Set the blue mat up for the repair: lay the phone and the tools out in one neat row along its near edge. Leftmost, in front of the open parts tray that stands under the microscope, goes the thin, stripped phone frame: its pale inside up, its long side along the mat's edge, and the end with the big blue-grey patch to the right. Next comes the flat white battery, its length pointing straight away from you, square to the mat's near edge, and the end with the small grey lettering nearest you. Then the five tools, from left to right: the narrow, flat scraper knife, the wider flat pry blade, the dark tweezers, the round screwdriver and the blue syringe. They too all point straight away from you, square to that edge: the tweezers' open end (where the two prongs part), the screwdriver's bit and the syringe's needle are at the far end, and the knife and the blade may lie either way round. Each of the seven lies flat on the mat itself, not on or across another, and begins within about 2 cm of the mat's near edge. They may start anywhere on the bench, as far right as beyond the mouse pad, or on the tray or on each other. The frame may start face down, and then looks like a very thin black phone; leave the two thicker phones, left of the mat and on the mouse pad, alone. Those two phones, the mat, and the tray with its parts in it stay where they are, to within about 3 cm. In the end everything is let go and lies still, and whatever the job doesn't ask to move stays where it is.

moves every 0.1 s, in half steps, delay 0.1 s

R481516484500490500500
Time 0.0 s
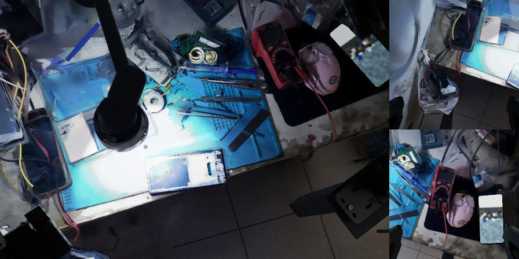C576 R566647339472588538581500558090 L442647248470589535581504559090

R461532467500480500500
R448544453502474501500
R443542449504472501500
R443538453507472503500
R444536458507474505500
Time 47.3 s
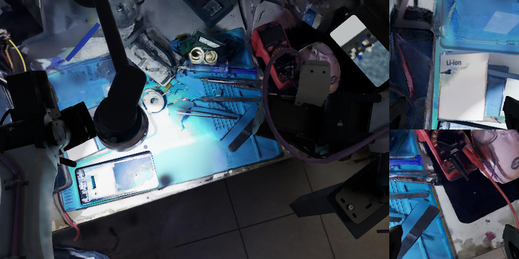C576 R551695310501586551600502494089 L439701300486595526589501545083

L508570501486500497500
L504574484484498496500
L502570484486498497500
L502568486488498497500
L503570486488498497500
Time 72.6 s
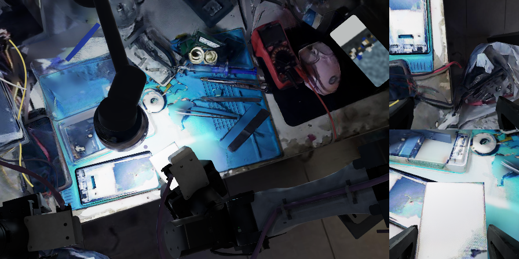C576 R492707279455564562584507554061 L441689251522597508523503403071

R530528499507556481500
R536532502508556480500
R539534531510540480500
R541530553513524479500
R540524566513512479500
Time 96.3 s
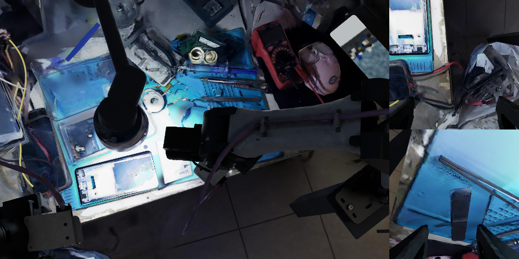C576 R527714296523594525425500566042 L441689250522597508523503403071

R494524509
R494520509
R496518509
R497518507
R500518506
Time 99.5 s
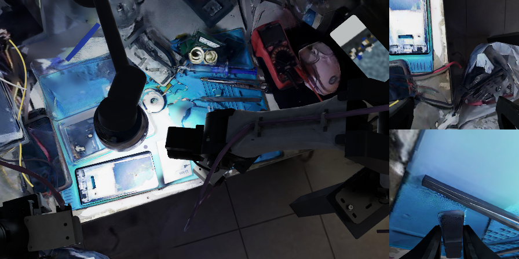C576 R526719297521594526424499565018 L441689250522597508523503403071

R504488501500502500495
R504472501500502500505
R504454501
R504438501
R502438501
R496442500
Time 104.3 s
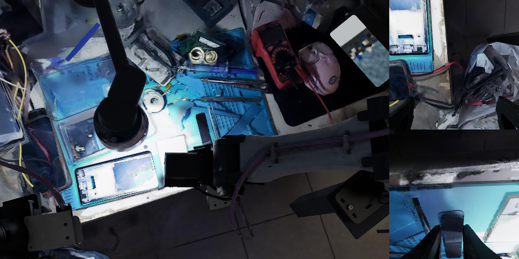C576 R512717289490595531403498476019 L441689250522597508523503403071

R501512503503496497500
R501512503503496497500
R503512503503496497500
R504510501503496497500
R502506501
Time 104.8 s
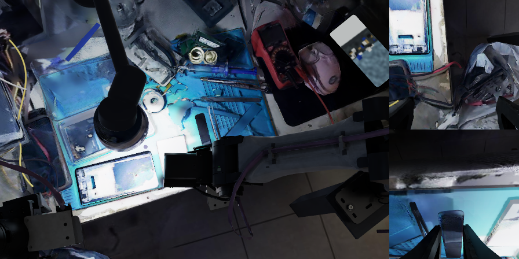C576 R511718289490594531403498475019 L441689250522597508523503403071

hold
hold
hold
hold
R500500500500500500514
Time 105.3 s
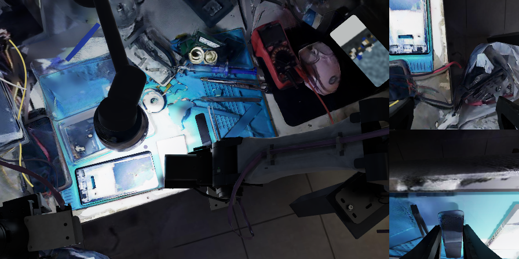C576 R512718289490594532404499474019 L441689250522597508523503403071

R500500500500500500513
R500500500500500500509
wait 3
R491484501500500504500
R483470500501500509500
R478452500500500511500
R477434499500500511500
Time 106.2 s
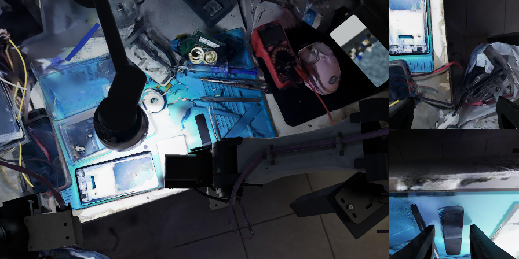C576 R512718289490594532404499474031 L441689250522597508523503403071

R495402507493502517500
R519380512485504520500
R539388533479504526500
R552414549474504526500
R551454544478502517500
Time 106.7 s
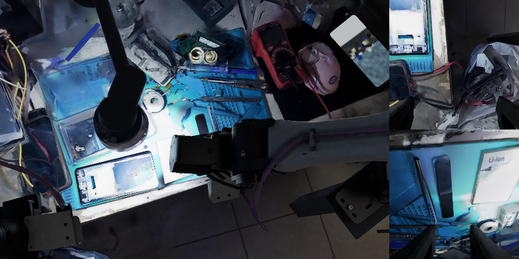C576 R512701293478593528404485476031 L441689250522597508523503403071

R527480518475532520500
R503488497471566525500
R496490488464596531500
R495488491462616534500
R496488494462626536500
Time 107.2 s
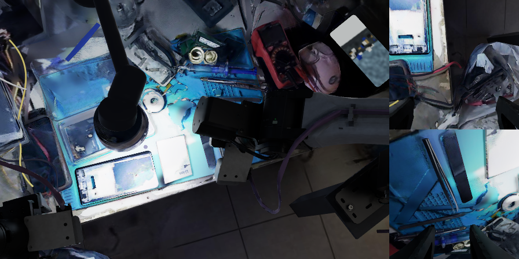C576 R517698298476594523405472516031 L441689250522597508523503403071

R495488496461632538500
R495488496459634537500
R497488497459636537500
R497488497459636537500
R495488496459638537500
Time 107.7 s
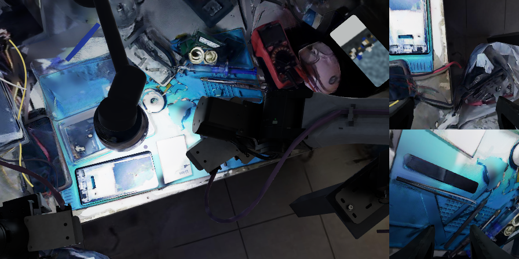C576 R517698298476594523443467576031 L441689250522597508523503403071

R513490520461602538500
R529490546464568537500
R532488554471538534500
R522480558476520538500
R513482555477508542500
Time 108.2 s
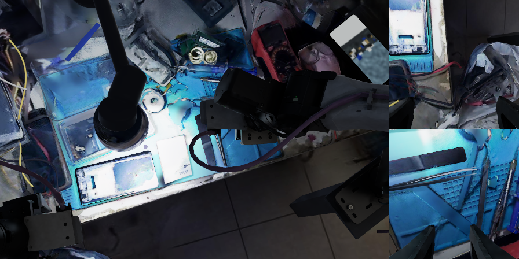C576 R525700306474595518495480598031 L441689250522597508523503403071

R510486545478500539500
R508484544481496536500
R497478535486492535500
R497478529487490533500
R498480525490492530500
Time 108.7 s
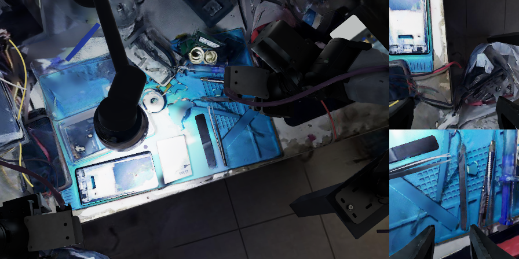C576 R532702316462592508504493600031 L441689250522597508523503403071

R496480520491492527500
R491482511494492521500
R485490505497492518500
R480498501498494514500
R481504499499496513500
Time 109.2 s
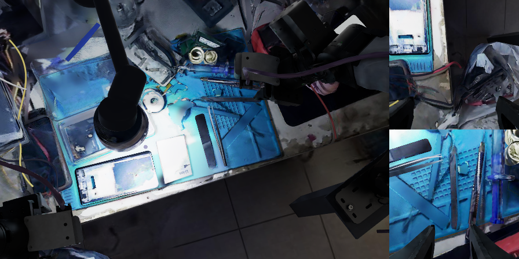C576 R533701320454589503502498600031 L441689250522597508523503403071

R482506501500498511500
R482506501500498511500
R481500503500498511500
R483496504500498511500
R484490502500498511500
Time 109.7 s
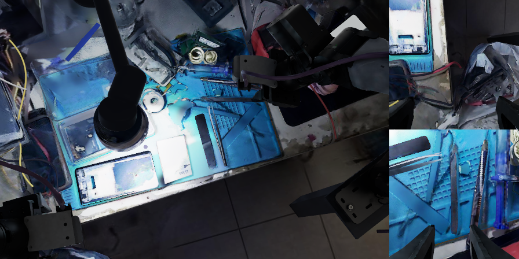C576 R533704320454589503502498600031 L441689250522597508523503403071

R487490501500498511500
R487490501500500511500
R487490499498500510500
R489490500499500508500
R493490501500500506500
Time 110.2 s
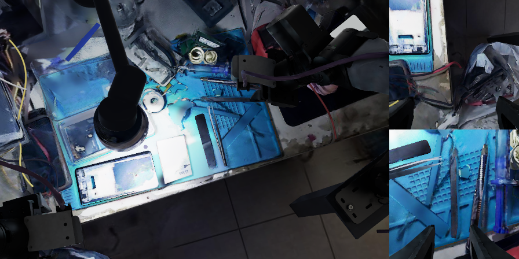C576 R532704320452588502501498600031 L441689250522597508523503403071

R495492502
R497494501
R499494502
R499496502
R499496502
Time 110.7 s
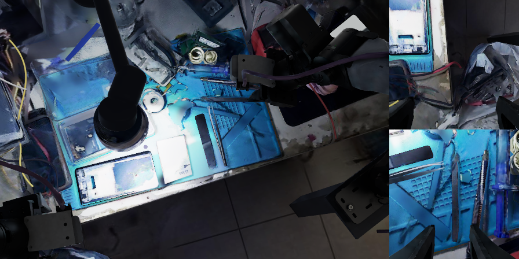C576 R531704320450587502501499600031 L441689250522597508523503403071

R499496502
R499496502
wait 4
R497524503
R492544503
R490560503
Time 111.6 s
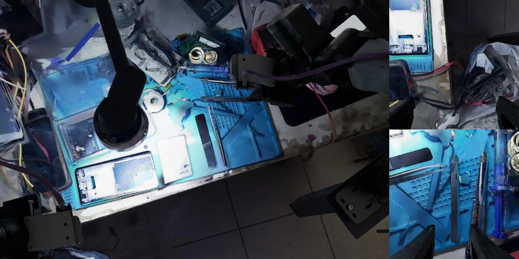C576 R530704321449586503501497600031 L441689250522597508523503403071

R495558502
R491550501
R488540502
R491540501
R496540499
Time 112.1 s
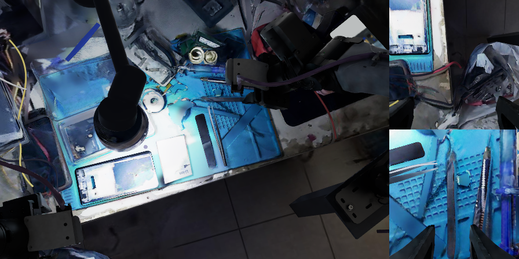C576 R529712321449586502501498600031 L441689250522597508523503403071

R496538499
R497536497
R499536497
R501538496
R501532496
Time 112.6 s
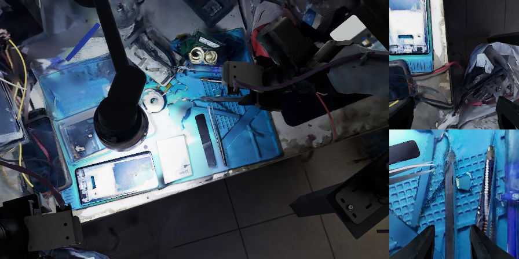C576 R527715322448585503502498600031 L441689250522597508523503403071

R504528495
R504522495
R507520494
R507522492499500493500
R507522492499500493500
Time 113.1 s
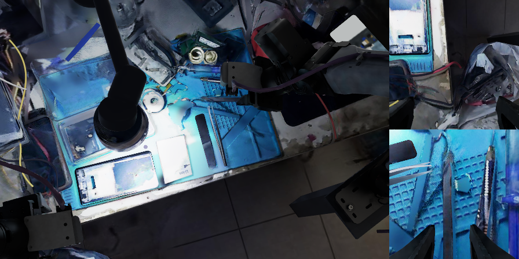C576 R527716322448585503502497600031 L441689250522597508523503403071

R509520495498500495500
R505512498
R502504501
hold
hold
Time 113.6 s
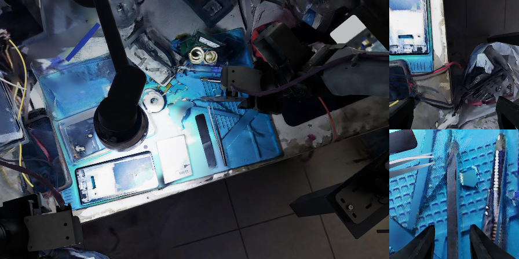C576 R527718321450586502501498600031 L441689250522597508523503403071

R501500503500500500495
R501500503500500500495
R499500502500500500490
R500500500500500500490
R499500502501500498490
R501500503503500499491
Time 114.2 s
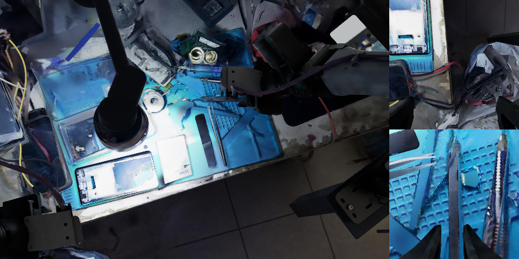C576 R527719320449586501501499600018 L441689250522597508523503403071

R500500504503500499492
R500500504503502499494
R500500504503502499495
R500500504503502499495
R500500504503502499495
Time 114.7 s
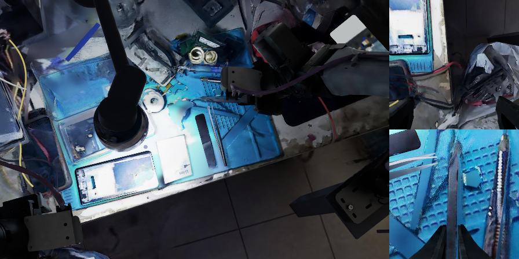C576 R527719320449586501501500600010 L441689250522597508523503403071

R500484504503502499505
R500468504
R500450504
R499434502
R496442494
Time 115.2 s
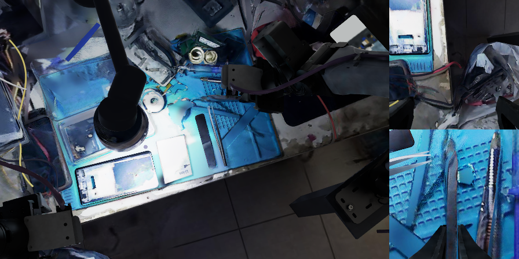C576 R528715322452588505503496600010 L441689250522597508523503403071

R497460490494498504500
R500478485492498503500
R498482484492496503500
R494480487493496506500
R494480489495496507500
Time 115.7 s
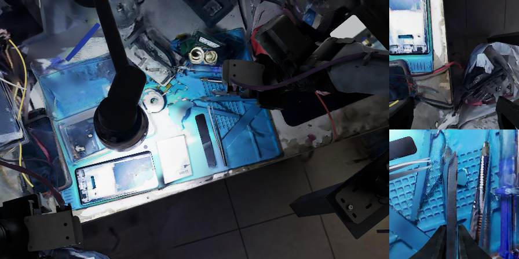C576 R529713322453588505503496600010 L441689250522597508523503403071

R490478492495496507500
R490480494497496507500
R491488496498498506500
R497498497
hold
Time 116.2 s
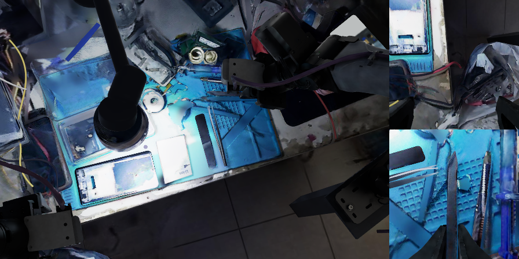C576 R527710321450586502501498600010 L441689250522597508523503403071

hold
hold
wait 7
R491502485500516500500
R481500473500534500500
R471496465500548500500
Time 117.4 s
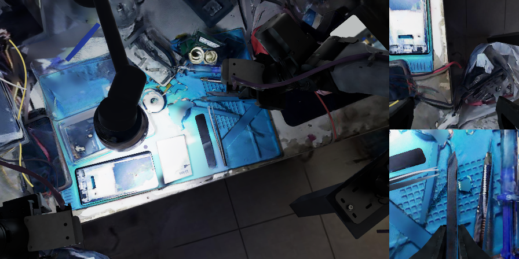C576 R526711318450587503505499600010 L441689250522597508523503403071

R467490469502558501500
R466488482504566501500
R469490485502570501500
R471492486502572501500
R471490486503572503500
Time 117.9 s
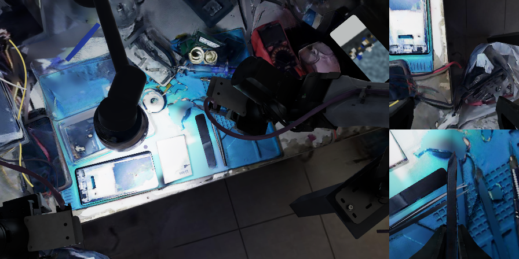C576 R519710308455588516534500594010 L441689250522597508523503403071

R468488489505574504500
R465488490506574502500
R468490489504574501500
R473492487504574500500
R479494487504574500500
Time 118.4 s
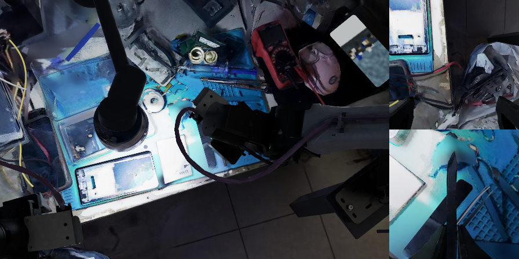C576 R512709301461587530562501579010 L441689250522597508523503403071

R482496486505574498500
R485498483506572496500
R488500482508572497500
R491506484509570495500
R495514485509570495500
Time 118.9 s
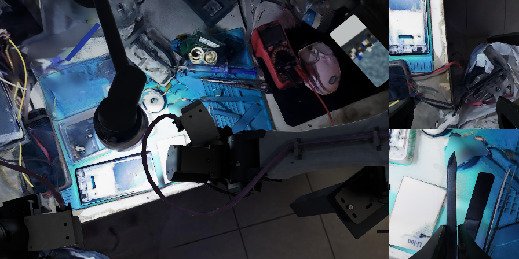C576 R503708292475588540588503547010 L441689250522597508523503403071

R507512499509552493500
R518520509511536494500
R525522519512520492500
R519520518513512494500
R515526517512508492500
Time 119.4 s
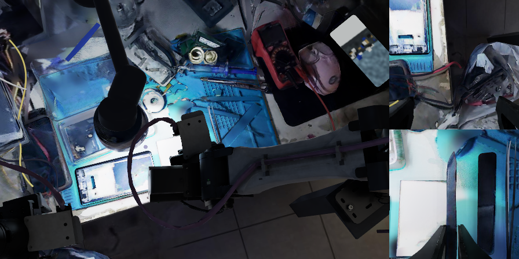C576 R502711290484589544596503528010 L441689250522597508523503403071

R515526517511506494500
R513528516511504494500
R513524516511502494500
R511524515511502494500
R511526515511502494500
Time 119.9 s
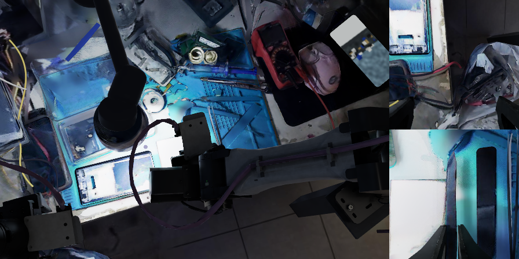C576 R502714290485589544596503527010 L441689250522597508523503403071

R513526516512502492500
R513522516512502492500
R513516516511502494500
R513512516511502494500
R513510516511502494500
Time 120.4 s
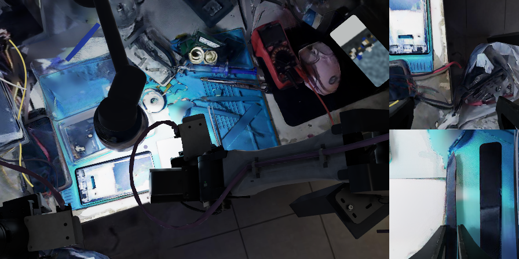C576 R502717290485589544596503527010 L441689250522597508523503403071

R513508516512502492500
R513508516512502492500
R514508514511502494500
R511504509507502494500
R509500506504502495500
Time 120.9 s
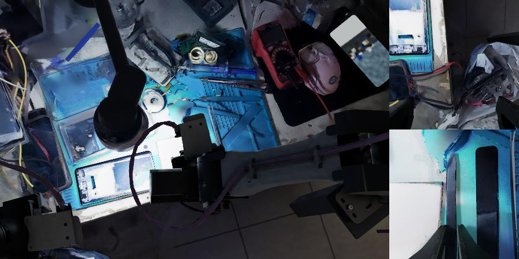C576 R503718292486587547596501526010 L441689250522597508523503403071

R506500502
hold
hold
R496498499
R494498498
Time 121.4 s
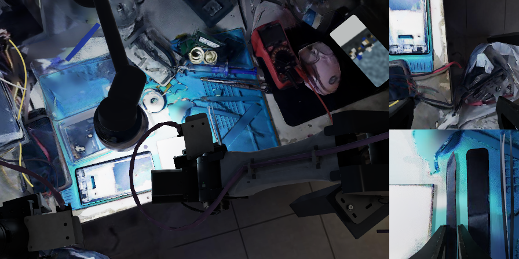C576 R505718293489587549597498526010 L441689250522597508523503403071

R494498498
R494498498
R494498498
R496498499
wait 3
R499500497499500502514
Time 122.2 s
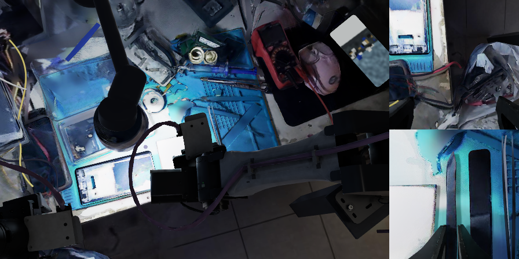C576 R504718293488586549597499525010 L441689250522597508523503403071

R499500497499500502508
hold
hold
hold
hold
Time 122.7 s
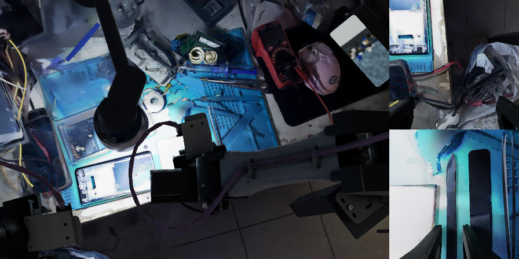C576 R504718293488586549597499525018 L441689250522597508523503403071

hold
R492486499500498504500
R486470498499498508500
R483452500499500508500
R481436499500500511500
R509436516499484504500
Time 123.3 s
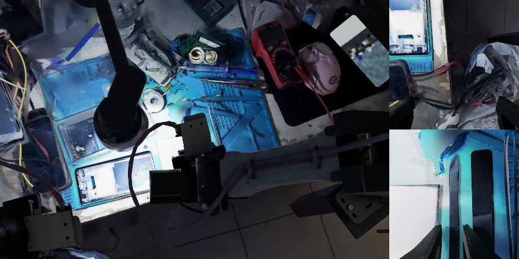C576 R503716292487586549597500525018 L441689250522597508523503403071

R540446535500468496500
R547466534499468491500
R542478545499460491500
R531482545498452495500
R536478549497442497500
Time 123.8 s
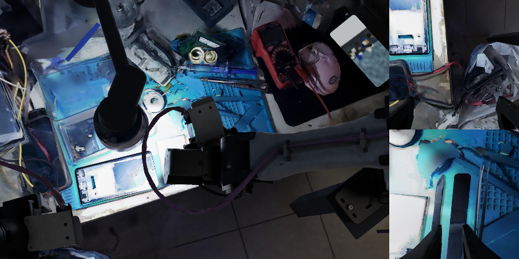C576 R509709298482587546592498539018 L441689250522597508523503403071

R532470554496438500500
R525468551497434503500
R523472546497430503500
R524476542497428501500
R524476542497426501500
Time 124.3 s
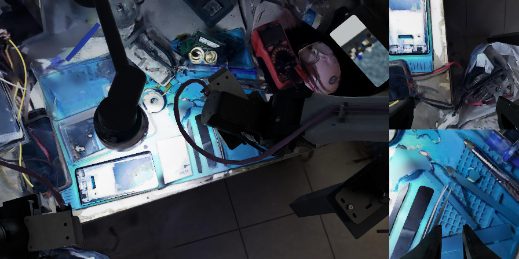C576 R521706312472589535575498566018 L441689250522597508523503403071

R525474540499426502500
R527474539499424502500
R531476536499424502500
R530478532500426500500
R517478516499440502500
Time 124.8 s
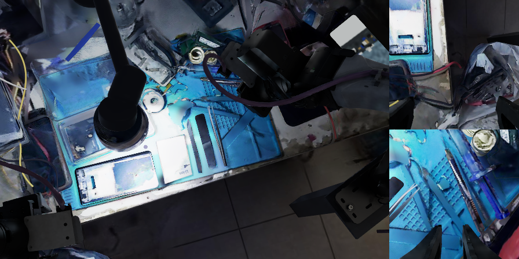C576 R530704324465591522549497587018 L441689250522597508523503403071

R506472513500444504500
R503472514500450506500
R507476516500454506500
R511484515499462504500
R503490503499468504500
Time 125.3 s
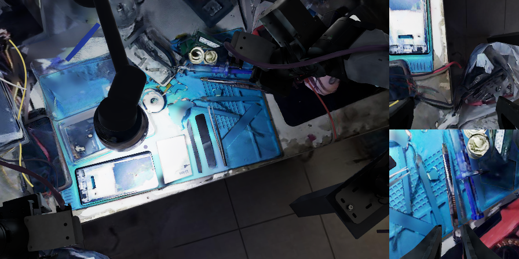C576 R533700329461591514527497596018 L441689250522597508523503403071

R495498496499476504500
R489502496498484506500
R488508497498490506500
R486510498498492506500
R486512498499492508500
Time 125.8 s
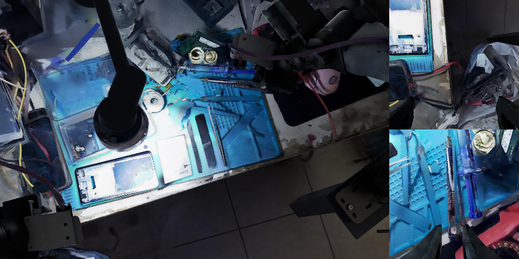C576 R534702328462592510520497598018 L441689250522597508523503403071

R487510499499494508500
R490506498499494508500
R493504497498494506500
R493502495498494506500
R494502493498494506500
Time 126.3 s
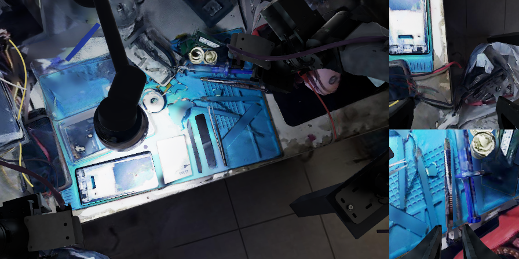C576 R533703329461591511519497598018 L441689250522597508523503403071

R493502495498494506500
R496502494498496506500
R497502497
R499500497
hold
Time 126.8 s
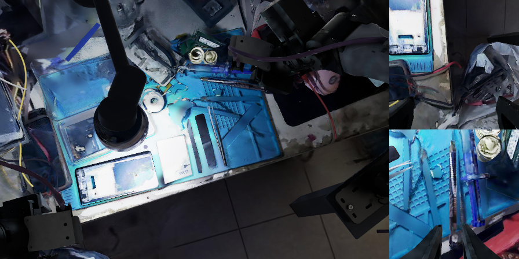C576 R532703328459591509517498599018 L441689250522597508523503403071

hold
hold
hold
R493524501500500500507
R488542504500502500507
R486556503501502498505
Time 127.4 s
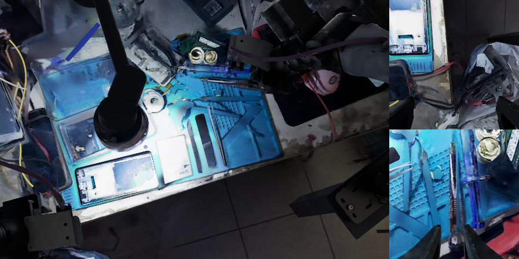C576 R532705328458590509517498599024 L441689250522597508523503403071

R488542504
R484530507
R484522509
R486526507
R491526505
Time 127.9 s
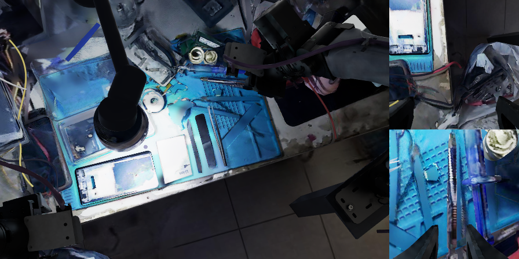C576 R530712329458590508516499599024 L441689250522597508523503403071

R492524503
R492520503
R492522503
R494522504
R497518503
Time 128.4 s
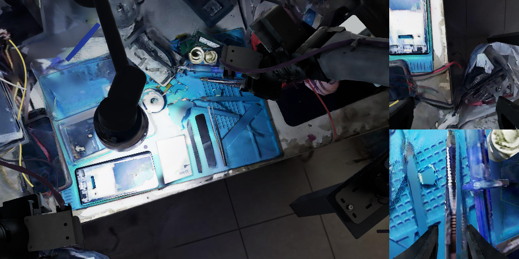C576 R529717329458590509516498599024 L441689250522597508523503403071

R497510501
R500506500
R500504500
R501506498
R501504498
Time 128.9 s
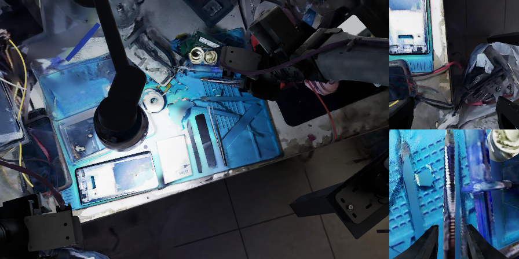C576 R528718330457590509517498599024 L441689250522597508523503403071

R501504498
R502504501
R502504501
hold
hold
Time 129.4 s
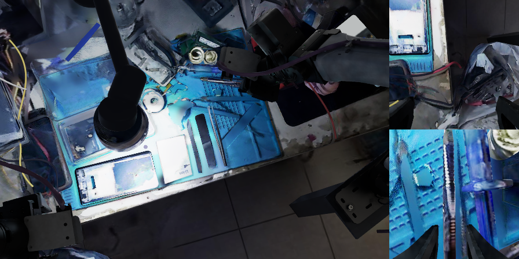C576 R529718329459591510518498598024 L441689250522597508523503403071

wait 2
R500500500499500502495
R500500500499500502495
R500500500499500502490
R500498500497500501490
R500498500498500499492
